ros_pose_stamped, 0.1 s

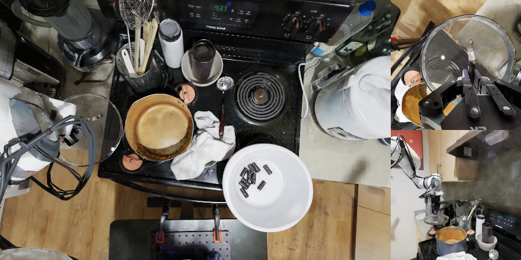R 531 294 230, -3 1 -100, 82 57 -2, 13. Camera 446 -33 861, 11 -1 -99, -3 -100 1
pose: {position: {x: 0.5311, y: 0.2939, z: 0.2301}, orientation: {x: -0.466, y: -0.885, z: 0.004, w: 0.017}}
gripper: {position: 0.0132}

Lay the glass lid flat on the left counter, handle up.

pose: {position: {x: 0.5452, y: 0.3409, z: 0.2304}, orientation: {x: -0.476, y: -0.879, z: 0.001, w: 0.004}}
gripper: {position: 0.0000}
